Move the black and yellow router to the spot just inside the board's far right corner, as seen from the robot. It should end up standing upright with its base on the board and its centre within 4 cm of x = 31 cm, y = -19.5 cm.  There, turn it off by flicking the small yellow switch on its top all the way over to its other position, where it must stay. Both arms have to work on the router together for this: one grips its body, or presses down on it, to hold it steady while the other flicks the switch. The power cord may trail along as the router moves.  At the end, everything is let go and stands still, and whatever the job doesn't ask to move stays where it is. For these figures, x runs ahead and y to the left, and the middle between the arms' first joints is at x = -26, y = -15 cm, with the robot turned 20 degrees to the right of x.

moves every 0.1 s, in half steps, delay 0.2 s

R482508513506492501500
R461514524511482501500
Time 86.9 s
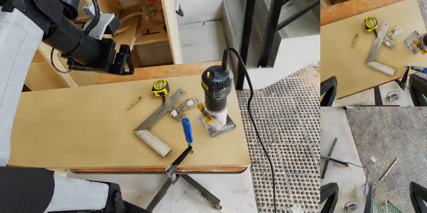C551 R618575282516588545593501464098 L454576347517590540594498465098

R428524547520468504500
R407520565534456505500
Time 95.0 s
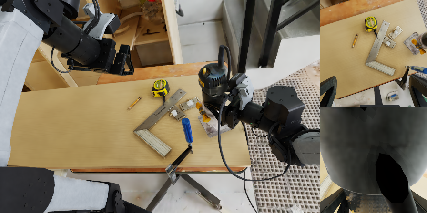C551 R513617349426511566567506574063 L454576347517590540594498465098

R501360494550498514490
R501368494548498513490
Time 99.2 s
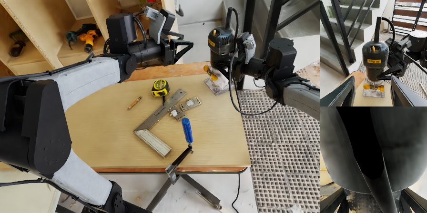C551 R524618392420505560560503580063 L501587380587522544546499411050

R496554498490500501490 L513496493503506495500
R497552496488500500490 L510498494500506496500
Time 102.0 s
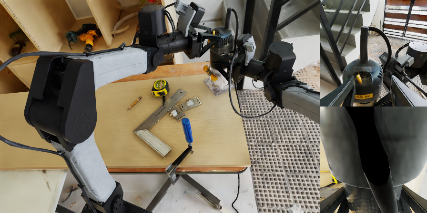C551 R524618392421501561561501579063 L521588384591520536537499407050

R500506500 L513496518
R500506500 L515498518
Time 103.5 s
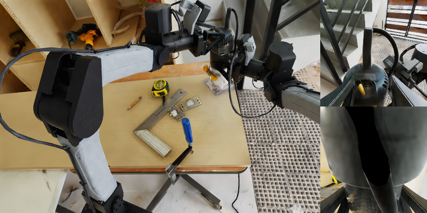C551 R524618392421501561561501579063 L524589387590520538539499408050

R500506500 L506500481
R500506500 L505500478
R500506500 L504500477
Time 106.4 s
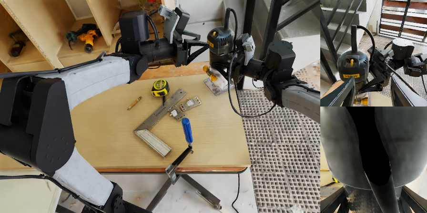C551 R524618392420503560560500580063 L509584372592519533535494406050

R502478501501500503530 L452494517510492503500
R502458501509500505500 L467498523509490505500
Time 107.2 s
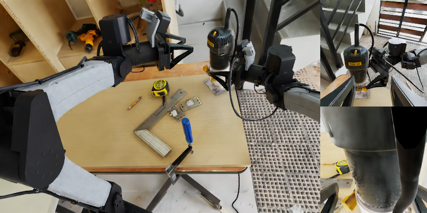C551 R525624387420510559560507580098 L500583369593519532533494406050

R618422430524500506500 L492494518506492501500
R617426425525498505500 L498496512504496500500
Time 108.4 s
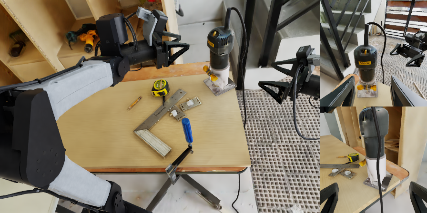C551 R556617366420506559560506580098 L498583373591519538539498408050

R511470497511502501500
R508478498507502499500
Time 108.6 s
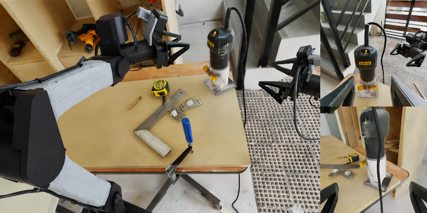C551 R556616366420504559559505580098 L498583373591519538539499408050

R503488499
hold
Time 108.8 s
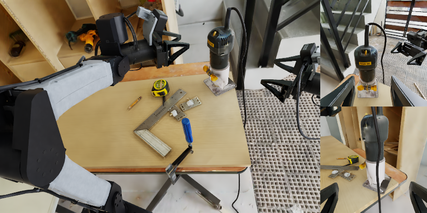C551 R557613366420503560560503580098 L498582373591519538539499408049

R499506502
R499506502
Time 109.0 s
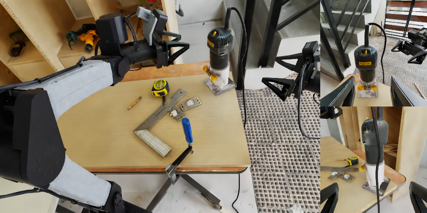C551 R557612366420502560560502580098 L498582373591519538539499408049

R499506502
R499506502
R499506502
R499506502
R499506502
R502506501
R502504501
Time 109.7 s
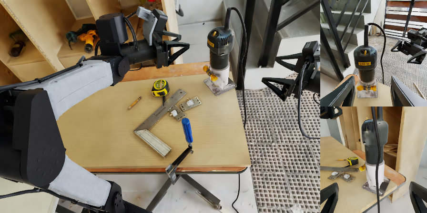C551 R557612366420502560560502580098 L498582373591519537538499408049

hold
hold
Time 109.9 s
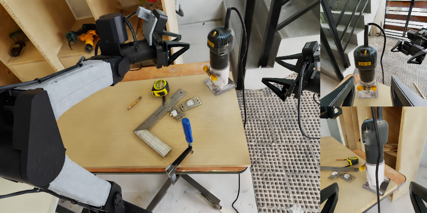C551 R557612366420502560560502580098 L498582373591519537538499408049

hold
hold
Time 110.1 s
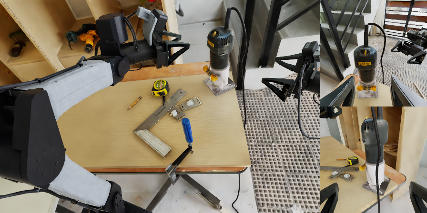C551 R557612366420503560560502580098 L498582373591519537538499408049

hold
hold
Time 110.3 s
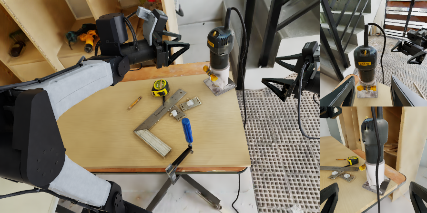C551 R557612366420503560560502580098 L498582373591519537538499408049

hold
hold
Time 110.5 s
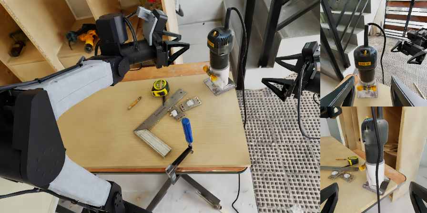C551 R557612366420503560560502580098 L498582373591519537538499408049

hold
hold
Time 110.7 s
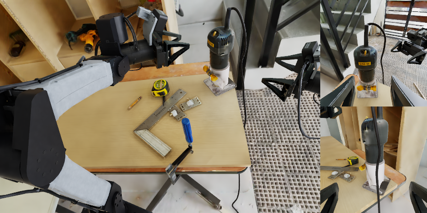C551 R557612366420503560560502580098 L498582373591519537538499408049

hold
hold
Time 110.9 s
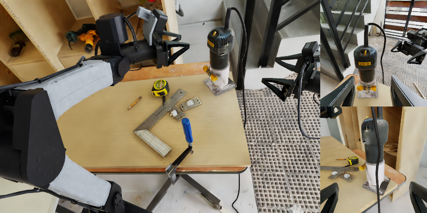C551 R557612366420503560560502580098 L498582373591519537538499408049

hold
hold
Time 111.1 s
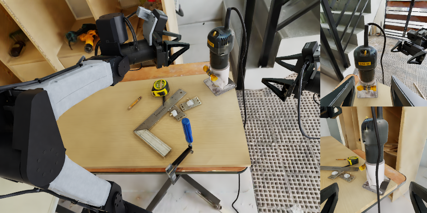C551 R557612366420503560560502580098 L498582373591519537538499408049

done
